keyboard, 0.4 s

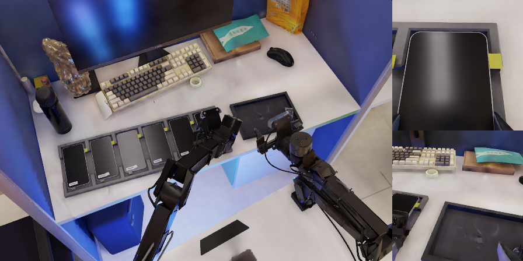R 231 1066 662, -44 26 86, 88 -5 47, 87. L 45 1189 714, -21 68 70, 95 0 30, 76. Camera 1209, -1 86 52, 100 1 0

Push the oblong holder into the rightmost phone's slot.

L> d1 s1 x14
